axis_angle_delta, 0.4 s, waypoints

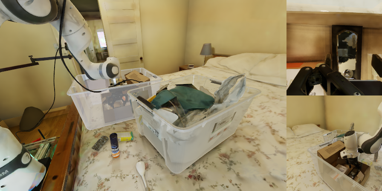R 411 338 -10, -7 -20 -98, -99 -11 9, 73. Camera 394 -385 431, 24 86 -45, 95 -31 -8

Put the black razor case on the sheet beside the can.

position: -0.2 -0.6 -4.0; rotation: 0.20 -0.96 -0.17 2.1; gripper: 7.2
